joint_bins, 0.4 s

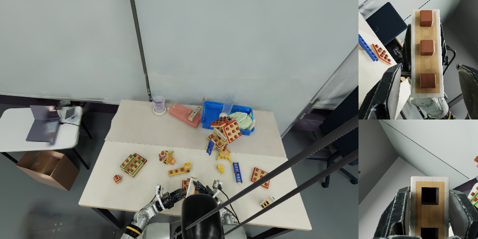R joints 9 -18 12 -28 81 24 31, 230 -11 189, 53 73 42, 61 1 -79, 32. L joints 15 43 -9 -29 -88 25 -42, 191 41 164, 43 -86 28, -60 -4 80, 49. Camera -103 78 1016, 66 -1 -75, 2 -100 3

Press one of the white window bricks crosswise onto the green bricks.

128 128 129 129 128 127 128 0 124 122 123 126 129 128 136 156
